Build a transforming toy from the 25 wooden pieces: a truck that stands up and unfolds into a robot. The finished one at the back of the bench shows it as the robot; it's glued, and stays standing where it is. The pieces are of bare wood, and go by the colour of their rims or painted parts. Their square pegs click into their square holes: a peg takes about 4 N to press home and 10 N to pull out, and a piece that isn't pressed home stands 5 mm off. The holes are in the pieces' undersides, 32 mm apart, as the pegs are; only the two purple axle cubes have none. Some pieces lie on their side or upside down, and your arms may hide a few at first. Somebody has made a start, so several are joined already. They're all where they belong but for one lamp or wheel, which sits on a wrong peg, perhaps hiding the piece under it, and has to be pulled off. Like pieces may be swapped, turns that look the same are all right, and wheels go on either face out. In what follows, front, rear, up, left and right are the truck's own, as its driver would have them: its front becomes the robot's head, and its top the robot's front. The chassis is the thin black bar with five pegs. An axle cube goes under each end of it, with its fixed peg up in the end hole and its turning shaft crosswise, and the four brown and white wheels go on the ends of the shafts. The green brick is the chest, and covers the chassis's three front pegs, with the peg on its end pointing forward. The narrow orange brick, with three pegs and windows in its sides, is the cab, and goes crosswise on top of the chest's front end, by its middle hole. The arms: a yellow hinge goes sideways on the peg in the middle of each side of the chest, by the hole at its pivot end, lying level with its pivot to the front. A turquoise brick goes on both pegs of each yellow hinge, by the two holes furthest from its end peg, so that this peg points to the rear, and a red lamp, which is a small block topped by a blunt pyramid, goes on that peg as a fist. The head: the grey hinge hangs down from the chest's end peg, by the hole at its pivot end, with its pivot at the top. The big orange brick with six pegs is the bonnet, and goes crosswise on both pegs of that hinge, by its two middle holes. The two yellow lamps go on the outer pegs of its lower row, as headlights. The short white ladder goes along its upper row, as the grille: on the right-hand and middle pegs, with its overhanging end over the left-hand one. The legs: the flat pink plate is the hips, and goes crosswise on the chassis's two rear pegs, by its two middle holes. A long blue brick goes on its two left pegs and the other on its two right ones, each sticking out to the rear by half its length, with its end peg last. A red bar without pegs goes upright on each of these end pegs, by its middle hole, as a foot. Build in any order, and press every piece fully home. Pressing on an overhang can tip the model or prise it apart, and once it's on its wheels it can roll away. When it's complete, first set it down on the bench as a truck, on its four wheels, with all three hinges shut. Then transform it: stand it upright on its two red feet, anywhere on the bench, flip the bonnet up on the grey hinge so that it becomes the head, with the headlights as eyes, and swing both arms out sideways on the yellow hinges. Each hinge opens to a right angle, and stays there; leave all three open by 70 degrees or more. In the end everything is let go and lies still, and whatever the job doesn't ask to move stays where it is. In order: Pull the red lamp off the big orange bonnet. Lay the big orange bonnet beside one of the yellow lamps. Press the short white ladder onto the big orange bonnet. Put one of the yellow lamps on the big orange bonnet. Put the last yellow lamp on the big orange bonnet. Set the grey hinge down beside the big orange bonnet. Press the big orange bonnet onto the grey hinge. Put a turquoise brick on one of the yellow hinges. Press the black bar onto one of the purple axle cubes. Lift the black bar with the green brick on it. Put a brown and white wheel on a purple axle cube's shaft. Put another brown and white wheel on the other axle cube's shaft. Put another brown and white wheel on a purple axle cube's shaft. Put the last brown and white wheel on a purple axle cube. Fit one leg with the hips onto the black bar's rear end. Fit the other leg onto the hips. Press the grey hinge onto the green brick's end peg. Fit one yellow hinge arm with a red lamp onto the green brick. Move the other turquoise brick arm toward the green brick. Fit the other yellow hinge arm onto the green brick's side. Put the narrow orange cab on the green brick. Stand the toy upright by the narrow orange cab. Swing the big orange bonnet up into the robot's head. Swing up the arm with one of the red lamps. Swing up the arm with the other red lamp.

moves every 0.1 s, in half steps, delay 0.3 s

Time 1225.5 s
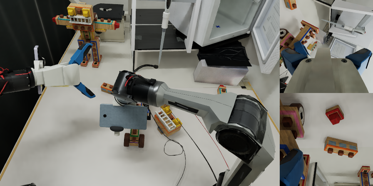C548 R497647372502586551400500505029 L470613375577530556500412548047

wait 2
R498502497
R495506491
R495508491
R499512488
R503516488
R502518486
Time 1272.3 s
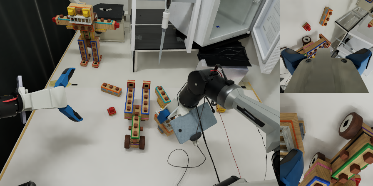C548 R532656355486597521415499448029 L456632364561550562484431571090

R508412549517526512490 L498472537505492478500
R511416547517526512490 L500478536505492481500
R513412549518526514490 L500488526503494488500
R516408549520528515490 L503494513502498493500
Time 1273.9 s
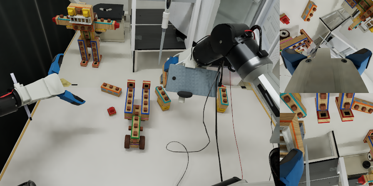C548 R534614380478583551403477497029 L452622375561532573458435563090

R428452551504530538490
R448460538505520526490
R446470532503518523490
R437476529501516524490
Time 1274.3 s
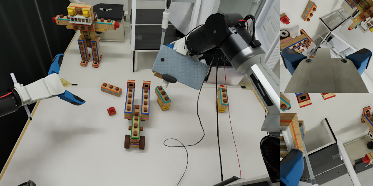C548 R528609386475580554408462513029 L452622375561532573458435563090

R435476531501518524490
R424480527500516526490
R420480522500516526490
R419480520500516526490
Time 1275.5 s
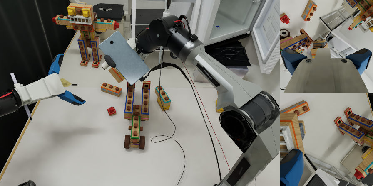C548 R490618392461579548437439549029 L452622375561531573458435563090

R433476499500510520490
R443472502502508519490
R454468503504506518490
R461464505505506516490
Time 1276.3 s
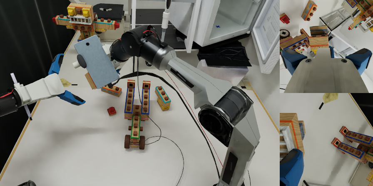C548 R470625388454578543453438563029 L452622375561531573458435563090

R476462509507502509490
R475462507507502509490
R482460506507502509490
R489458509509502508490
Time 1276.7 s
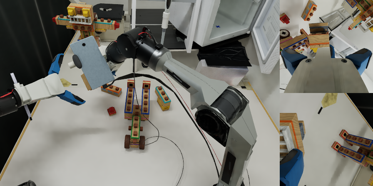C548 R467626387453577543456438564029 L452622375561531573458434563090

R493456511511500507490
R493456511511500507490
R493456511511500507490
R493458511511500507490
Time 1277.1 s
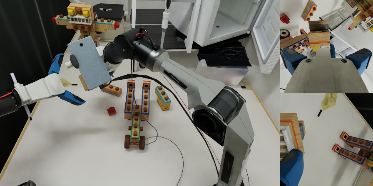C548 R465627387453577542457438566029 L452622375561531573458434563090

R493462508509500505490
R497470505507500505490
R498478501
R500486500
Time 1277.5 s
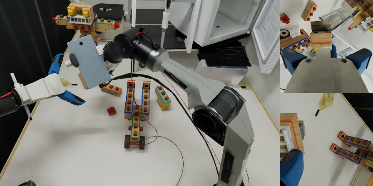C548 R465625388452576544458436564029 L452622375561531573458434563090

R500492500
hold
hold
hold
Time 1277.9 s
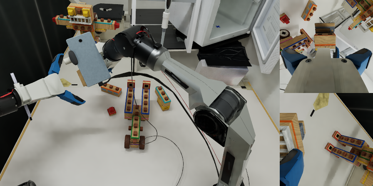C548 R464622388451574545459434563029 L452622375561531573458434563090

hold
L511506514497500500500
L517510525
L514510527
L506512531
L505512529
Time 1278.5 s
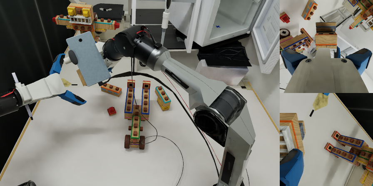C548 R464622388451574546459434563029 L454622375562531572459435564090

L505512526
L502510522
L500508520
L502508519
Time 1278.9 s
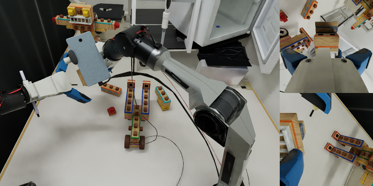C548 R464622388451574546459434563029 L456624378563532571459436565090

L503508520498496501500
L502508519
L498506514
L495506509
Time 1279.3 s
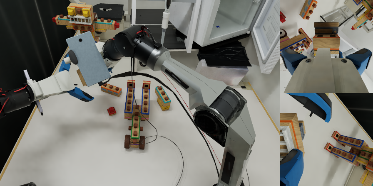C548 R464622388451574546459434563029 L459625381562532571459436565090

L493504508
L492504506
L492504506
L492504506
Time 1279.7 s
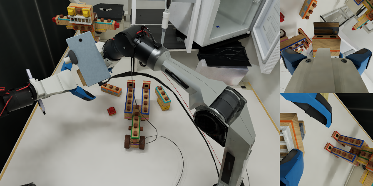C548 R464622388451574546459434563029 L459625382562532571458436565090

L494504505
L497502502
hold
hold
hold
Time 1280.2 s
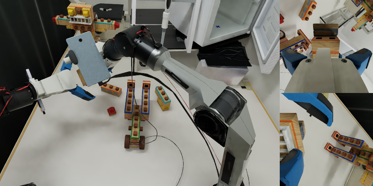C548 R464622388451574546459434563029 L459626383561533572458436565090

hold
L500500500502500499460
L500500500502500499460
L500502500500500500460
R502504499 L499502498499500498460
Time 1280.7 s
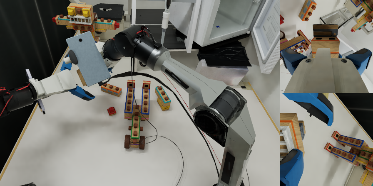C548 R464622388451574546459434563029 L459626383561533572458436564083

R503504498 L499502498499500498460
R503504498 L500502500499500498460
R502504499
R502504499
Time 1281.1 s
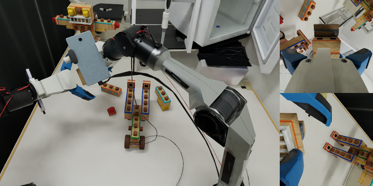C548 R464621389450573546459433562029 L459625383561532572458435564059

R502504499
R502504499
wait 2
R502502499500500500520
R502502499500500500520
R502502499500500500516
R500510500 L497492500
R498516501 L498490501
R498516501 L500490500
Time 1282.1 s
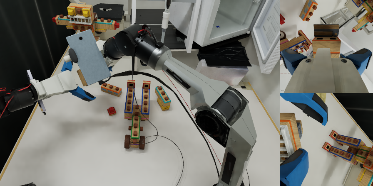C548 R464620388450573547460433562047 L459627383562533572458437565059

R498514501 L500490500
R506492495 L500492500
R511470489 L500492500
R534456478491498502500 L500492500
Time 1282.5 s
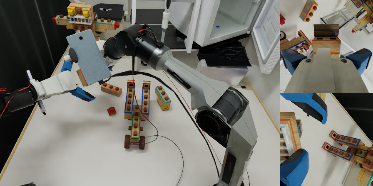C548 R464620388450573547460433562047 L459627383561533572458437565059

R555448470487496506500 L500492500
R553454471488494507500 L500494500
R558452467486492514500 L494500502507504512490
R561456457484490518500 L488506501510506523490
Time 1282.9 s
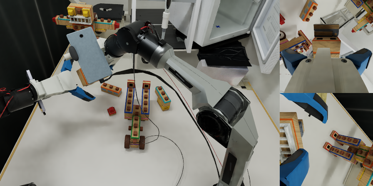C548 R466617386449574544460434563047 L459627383561533572458437565059

R555466457482490516500 L488508501513508526490
R547458450483488521500 L486514501512510531490
R542448444485484527500 L481518502513510533490
R534456450489486521500 L482518504511508530490
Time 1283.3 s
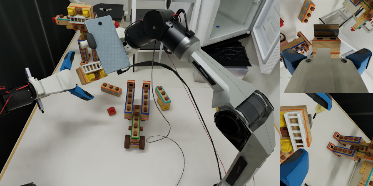C548 R476609383442572538464435567047 L458626383561534572463432563059

R522452450491482527500 L480522503510508533490
R514452446491480530500 L471524505511510537490
R490480455488474533500 L463526508515510542490
R467502465484472531500 L459528509515512544490
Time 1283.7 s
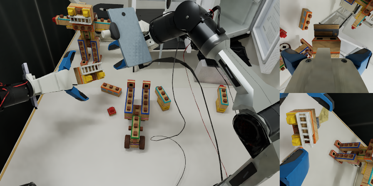C548 R483601377430565530469435570047 L455627383559538572478422559059

R453534479480472523500 L464528506512512541490
R446558489478474515500 L468528505511510540490
R451564493479480509500 L475526504509510531490
R450562491483484508500 L475522504510510533490
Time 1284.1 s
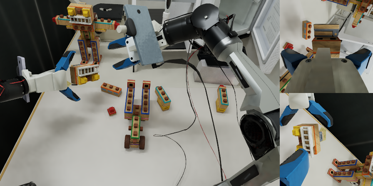C548 R481598372417553518472434570047 L450629384555543572499415552059

R445554488485486507500 L474516505514512537490
R456532489492490506500 L480512503515516542490
R474514493495494504500 L484508502518518542490
R488502494 L497500500518520539490
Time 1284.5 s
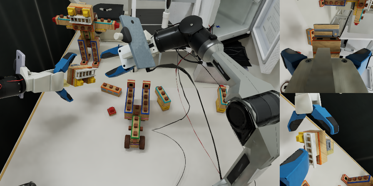C548 R474608373414550505469440574047 L447630384552548571518413545059

R493498495 L509494495520522538490
R493498495 L521486491521526537490
R493498495 L527480489523526535490
R493498495 L534478486523528533490
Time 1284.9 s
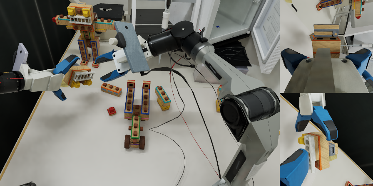C548 R471612372413550502468441574047 L445631384549552570538415536059

R496498495 L539476482525530531490
R496496495 L527484489517520522490
R499496496 L524486489516518520490
R500496497 L521486491515516519490
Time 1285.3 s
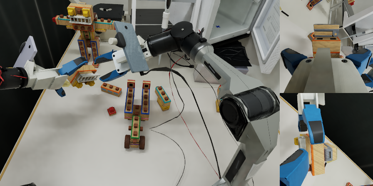C548 R470612372413549502468441575047 L451627381551553568560421516059

L521484491516516518490
L512488496513512513490
L510490497511510511490
L510492497510508513490
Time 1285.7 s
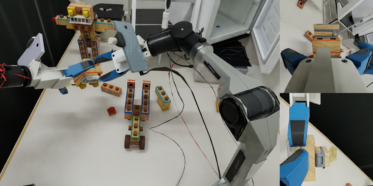C548 R470612372413549502469441575047 L455625378554552566567426504059

L510490497511508511490
L509490498511508511490
L509490498511508511490
L510490500513508513490
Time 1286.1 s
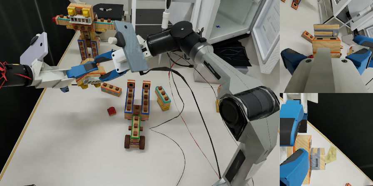C548 R470611372413549502469441574047 L458623376556552565571430494059

L506492501510506510490
L499494506508502507490
L496496508505500503490
L496498508
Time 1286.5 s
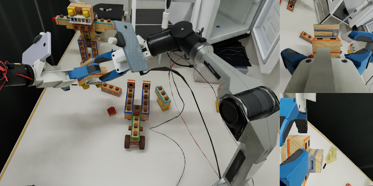C548 R470611372413549501468441574047 L461622374557552564574434487059

L496498508
L495498509
L495498509
L496498508
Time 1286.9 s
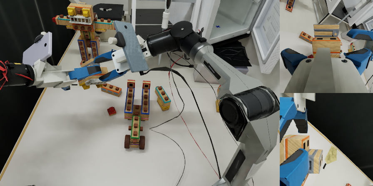C548 R470611372413549501468441574047 L461621374558552563575435485059

L496498508
L498498507
L498498504
hold
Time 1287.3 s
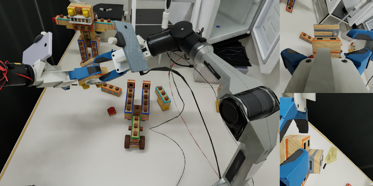C548 R470611372413549501468441574047 L461621374557551564575436484059

hold
hold
hold
R483508498498500501527
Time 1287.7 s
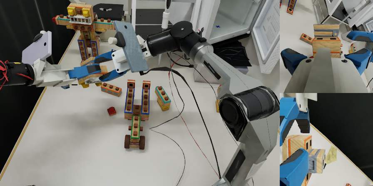C548 R470611372413549501468441574047 L460621375557551565575436484059

R470516498497500502527
R469516499497500502513
R470520503
R473520508
R476518509
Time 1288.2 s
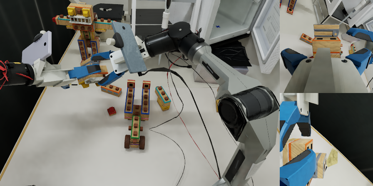C548 R467612370412548499467442574073 L460621375557551565575436484059

R480518510
R482516509
R482516509
R482516509
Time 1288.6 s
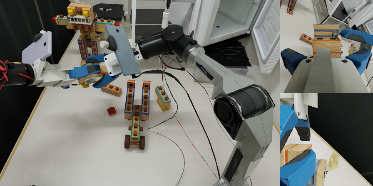C548 R463614370412548499467442575074 L460621375557551565575436484059

R482514509
R487512510
R493508511
R497504510
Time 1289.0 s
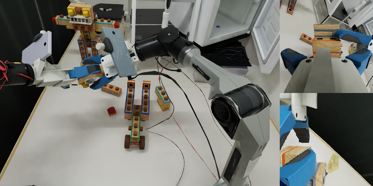C548 R461615370412548498467442575074 L460621375557551565575436484059

R497504510
R497504510
R497504510
R498504507
R498504504
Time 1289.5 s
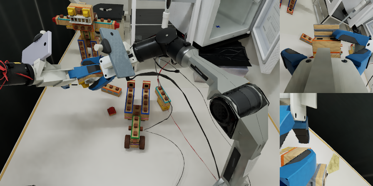C548 R460616370412548499467442575074 L460621375557551565575436484059

R498504501
hold
hold
hold
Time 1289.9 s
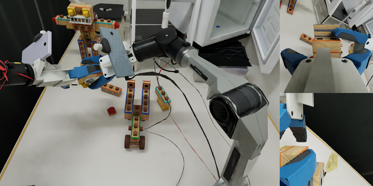C548 R459616371412548500468442575074 L460621375557551565575436484059

hold
R502502499499500498460
R502502499499500498460
R500502500500500500460
R502502499500498500460
R502502499500498500460
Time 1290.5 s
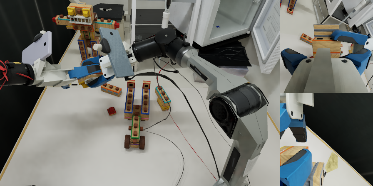C548 R459616371412548500469442575055 L460621375557551565575436484059

R502502499499500498460
hold
hold
hold
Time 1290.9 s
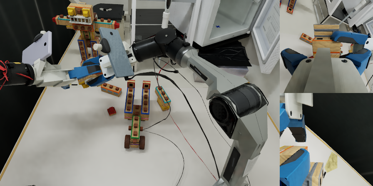C548 R459616371412548500469442575051 L460621375557551565575436484059

hold
L500500500500498500532
L500500500500498500532
L500500500500500500526
R500490500 L500504497498500501506
R499482498 L502504496
R499482498 L502506496
